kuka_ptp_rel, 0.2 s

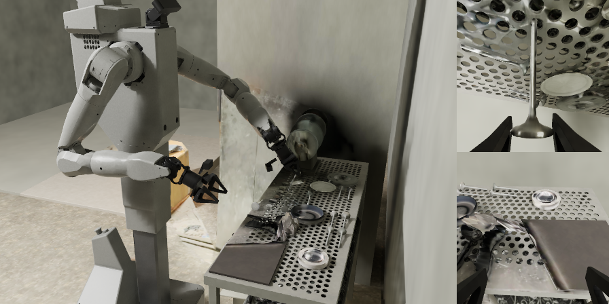R joints 32 -3 -3 125 -5 -27 -1, 438 -253 172, 92 -2 -39, -2 -100 0, 89. L joints 53 40 -81 -91 -65 -3 71, 648 171 127, 51 22 -83, -40 91 0, 35. Torso joints -88. Base. Head 0 52. Camera 891 -1571 849, -29 90 -34, 95 30 0

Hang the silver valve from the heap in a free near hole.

L: PTP_REL {A1 -0.01, A2 0.00, A3 -0.16, A4 0.28, A5 -0.76, A6 0.28, A7 -0.27}
L: GRIP(0.0)
